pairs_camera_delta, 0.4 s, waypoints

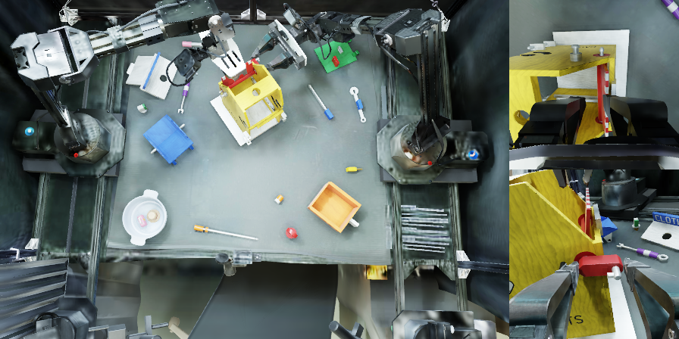R 12 -294 1001, -84 53 -9, -53 -79 29, 39. L -55 -246 922, 10 31 95, -52 -79 31, 18. Camera 1064, 1 -19 -98

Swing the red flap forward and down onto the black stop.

R: position x=+0 y=+0 z=+0 rotation rx=-0.1 ry=-0.1 rz=+0.0 grip=-39 | L: position x=-10 y=-13 z=-28 rotation rx=-0.5 ry=-2.6 rz=-0.1 grip=+1
